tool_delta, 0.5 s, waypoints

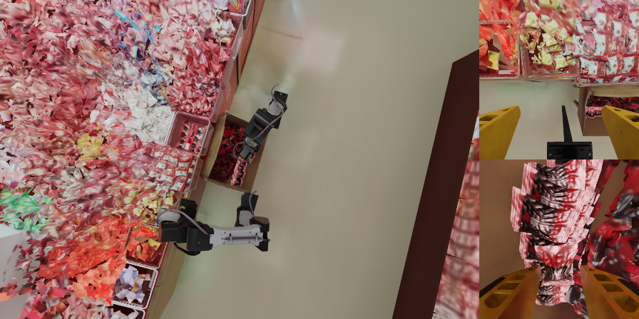R 68 1345 181, -1 100 4, -97 -2 26, 46. L -243 876 -164, -46 87 15, 29 -1 96, 94. Camera 1182, 0 100 7, 100 0 0

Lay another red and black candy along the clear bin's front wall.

R505495496502503500501 L500500500500500500500
